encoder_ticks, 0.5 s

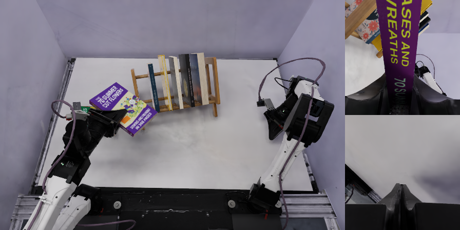R joints -26 130 99 -88 -15 -64, 274 -422 39, -30 44 -85, 47 -70 -53, 0. L joints -17 36 34 -10 4 -79, 259 180 265, 92 -35 -21, 13 -25 96, 19. Camera -157 14 953, 51 -1 -86, -1 -100 0
1755,3525,3170,1051,1876,1325,0,1855,2454,2432,1931,2099,1154,19

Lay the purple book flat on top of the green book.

1755,3525,3170,1051,1876,1325,0,2108,2466,2346,2025,2266,1155,0
